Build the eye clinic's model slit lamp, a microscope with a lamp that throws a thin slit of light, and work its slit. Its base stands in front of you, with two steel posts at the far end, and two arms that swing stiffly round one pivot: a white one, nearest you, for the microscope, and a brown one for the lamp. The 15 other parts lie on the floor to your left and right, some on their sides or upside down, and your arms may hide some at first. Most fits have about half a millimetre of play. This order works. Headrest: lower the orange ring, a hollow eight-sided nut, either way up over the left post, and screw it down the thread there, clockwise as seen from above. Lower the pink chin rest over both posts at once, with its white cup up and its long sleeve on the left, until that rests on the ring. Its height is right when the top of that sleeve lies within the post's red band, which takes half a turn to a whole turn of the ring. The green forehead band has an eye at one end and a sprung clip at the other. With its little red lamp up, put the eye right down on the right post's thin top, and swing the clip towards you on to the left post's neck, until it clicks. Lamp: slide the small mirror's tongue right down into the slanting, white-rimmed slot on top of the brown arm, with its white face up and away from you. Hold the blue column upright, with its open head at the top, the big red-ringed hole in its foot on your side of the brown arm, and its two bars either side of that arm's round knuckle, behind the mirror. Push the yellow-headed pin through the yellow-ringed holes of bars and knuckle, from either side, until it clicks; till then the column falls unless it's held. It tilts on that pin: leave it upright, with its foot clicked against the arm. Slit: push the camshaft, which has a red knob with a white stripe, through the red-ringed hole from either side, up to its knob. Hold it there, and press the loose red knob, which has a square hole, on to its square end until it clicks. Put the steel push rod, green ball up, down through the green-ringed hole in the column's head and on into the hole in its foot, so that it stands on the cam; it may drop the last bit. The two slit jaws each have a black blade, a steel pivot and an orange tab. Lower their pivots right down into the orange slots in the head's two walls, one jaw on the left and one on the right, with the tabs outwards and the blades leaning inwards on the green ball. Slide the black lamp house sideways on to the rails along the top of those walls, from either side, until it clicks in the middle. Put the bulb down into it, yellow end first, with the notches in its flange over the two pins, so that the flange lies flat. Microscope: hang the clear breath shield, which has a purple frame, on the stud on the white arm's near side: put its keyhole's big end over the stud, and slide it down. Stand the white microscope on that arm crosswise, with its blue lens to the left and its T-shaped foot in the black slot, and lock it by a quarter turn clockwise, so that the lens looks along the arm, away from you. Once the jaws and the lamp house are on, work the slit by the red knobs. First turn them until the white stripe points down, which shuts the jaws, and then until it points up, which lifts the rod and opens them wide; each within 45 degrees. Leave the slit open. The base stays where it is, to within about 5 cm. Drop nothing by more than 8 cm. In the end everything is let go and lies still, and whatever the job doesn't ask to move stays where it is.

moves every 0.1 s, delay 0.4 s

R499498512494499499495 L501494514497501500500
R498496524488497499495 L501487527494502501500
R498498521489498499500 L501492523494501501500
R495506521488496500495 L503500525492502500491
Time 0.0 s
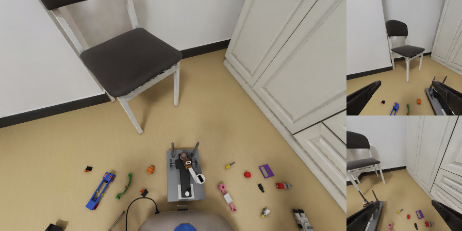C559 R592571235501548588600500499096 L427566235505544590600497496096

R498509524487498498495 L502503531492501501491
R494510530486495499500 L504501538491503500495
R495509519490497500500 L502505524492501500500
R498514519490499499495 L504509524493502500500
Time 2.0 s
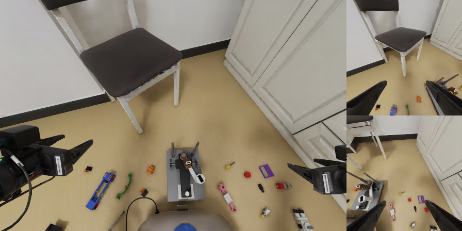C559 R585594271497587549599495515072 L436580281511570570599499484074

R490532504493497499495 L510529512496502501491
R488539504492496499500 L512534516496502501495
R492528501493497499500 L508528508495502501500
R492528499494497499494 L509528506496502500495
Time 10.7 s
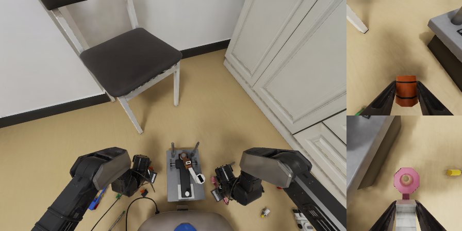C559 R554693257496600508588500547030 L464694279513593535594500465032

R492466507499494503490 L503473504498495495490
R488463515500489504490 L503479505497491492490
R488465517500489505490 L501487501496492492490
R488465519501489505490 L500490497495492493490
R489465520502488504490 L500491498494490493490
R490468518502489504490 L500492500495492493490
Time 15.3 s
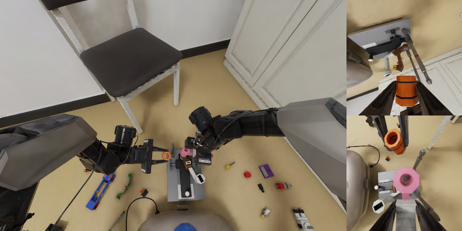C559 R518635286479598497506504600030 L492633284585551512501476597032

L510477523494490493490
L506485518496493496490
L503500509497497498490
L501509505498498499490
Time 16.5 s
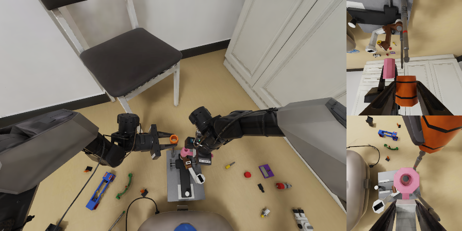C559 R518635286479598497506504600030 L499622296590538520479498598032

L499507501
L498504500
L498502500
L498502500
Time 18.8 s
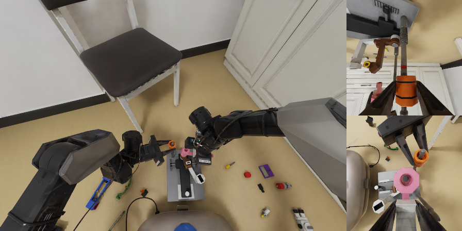C559 R518635286479598497506504600030 L497643297584538539458500591032

L501516498500495500490
L502515496499497501490
L501512496
L500509497
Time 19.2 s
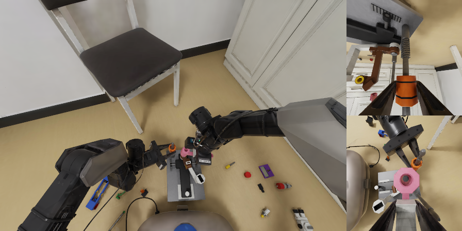C559 R518635286479598497506504600030 L497652297580538547449501586032

L499507498
L500507497
L501507497498500500490
L501507497
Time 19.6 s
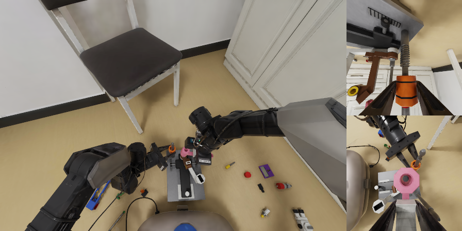C559 R518635286479598497506504600030 L497656297578539550446500584032

L501506498
L501504499
L501503500501500500490
hold
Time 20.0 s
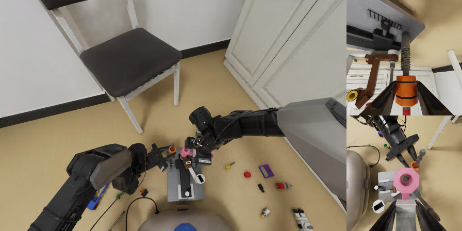C559 R518635286479598497506504600030 L497658296578539550446501584032

hold
hold
hold
hold
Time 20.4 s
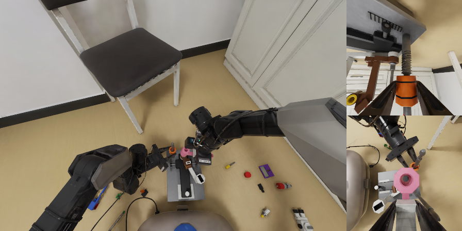C559 R518635286479598497506504600030 L497660296578539549446501584032

L500499501502500500490
L500498502503500500490
L500501501501501500490
L500505499
L500505499
L499506499
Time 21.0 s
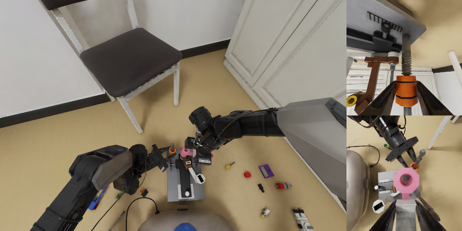C559 R518635286479598497506504600030 L497659296578538550446500584032

L500505500
L500505501
L500504500
L500503500
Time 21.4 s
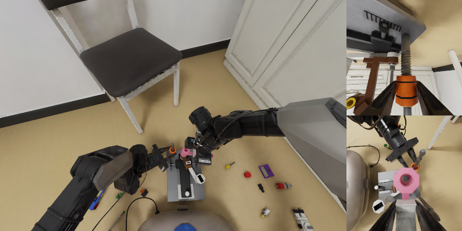C559 R518635286479598497506504600030 L497660297578537550446499584032

L499503500
L499503500
L499503500
L499503500
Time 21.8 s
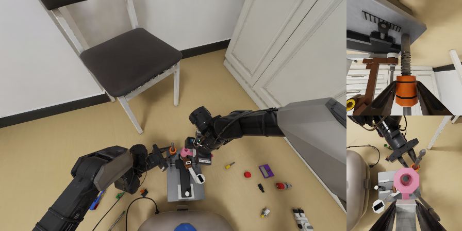C559 R518635286479598497506504600030 L498661297579537549447500585032

L499503500
L499503500
L499503500
L499503500
L499503500
L499503500
L499503500
L499506500499499501490
L498508501
L498510501499498501490
L498512501498497502490
L500509500
L501505500
L501499502501506499490
L501495505502511499490
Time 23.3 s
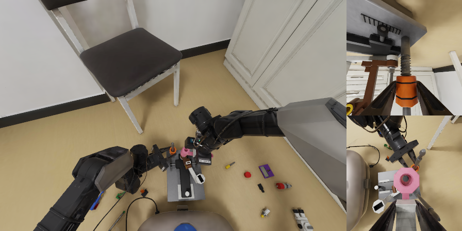C559 R518635286479598497506504600030 L497663297578538550446500584032

L500495505501513500490
L499496504501512500490
L499497504500512500490
L500497503500512500490
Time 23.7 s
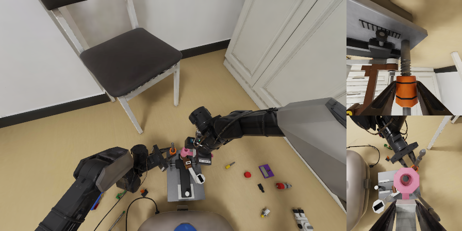C559 R518635286479598497506504600030 L497665297581537546451500587032

L500498502500512500490
L499498502500512500490
L499501499499512500490
L499504497498513500490
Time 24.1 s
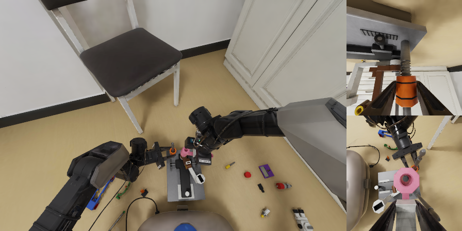C559 R518635286479598497506504600030 L498665296588537530468499595032

L499503498498513500490
L500501499499512500490
L500500500499512500490
L500499500499512499490
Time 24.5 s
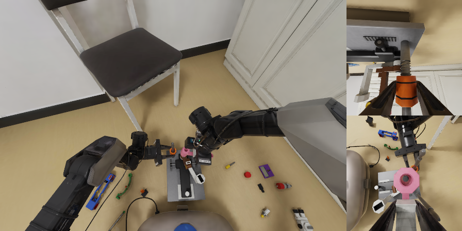C559 R518635286479598497506504600030 L498665296592538513486499599032

L500500500499507499514
L501501500499502499512
L501501499499500499508
hold
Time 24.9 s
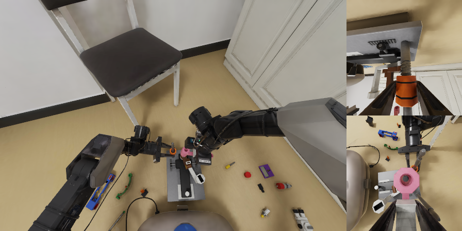C559 R518635286479598497506504600030 L498665296592538496505499600032

hold
hold
L502496503502493500500
L504493506503486500500
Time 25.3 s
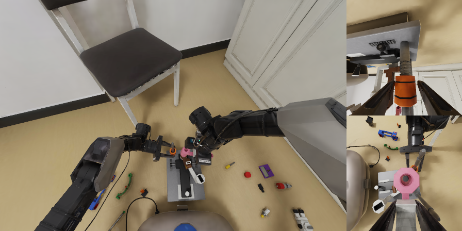C559 R518635286479598497506504600030 L498665296592538492509500600042

L503491503502484500500
L503488504502484499500
L502494500501484499500
L501501495500484499500
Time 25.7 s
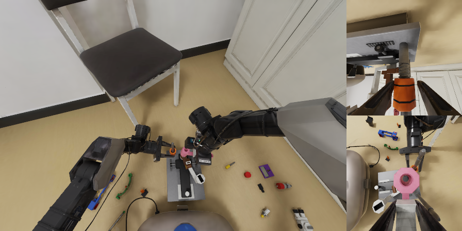C559 R518635286479598497506504600030 L498667296592538498502500600042

L501502495500484500500
L501500497500484500500
L501500497500484500500
L501500497500484500500
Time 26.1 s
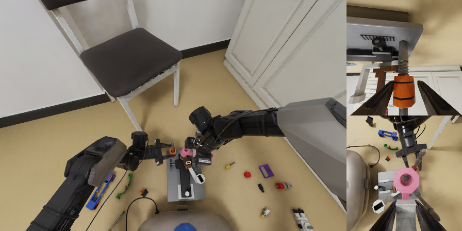C559 R518635286479598497506504600030 L498665297590538521477500597042

L500500498500484499500
L500500498500485499500
L500501498500491500478
L501501497500498500478
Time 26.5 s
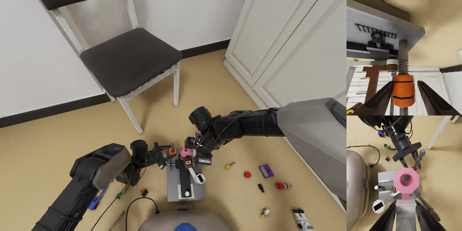C559 R518635286479598497506504600030 L498665298582538543454499589042

L500500500500499500488
L500500499500500500488
L500500499500500500488
L499498502500506500490
